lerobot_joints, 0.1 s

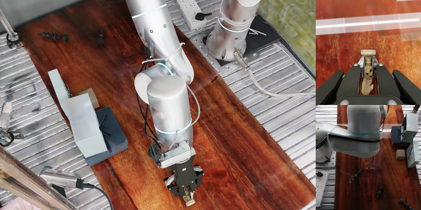R joints -17 -72 49 115 -101 73 16, 449 449 24, 4 50 -87, 100 -8 0, 14. Camera 637 550 1007, -23 -39 -89, -88 47 2
{"j1.pos": -16.9, "j2.pos": -72.5, "j3.pos": 48.9, "j4.pos": 115.1, "j5.pos": -100.9, "j6.pos": 73.2, "j7.pos": 16.3, "grip.pos": 14}

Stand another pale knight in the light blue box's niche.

{"j1.pos": -17.7, "j2.pos": -69.0, "j3.pos": 50.8, "j4.pos": 116.6, "j5.pos": -98.4, "j6.pos": 72.2, "j7.pos": 15.1, "grip.pos": 4}
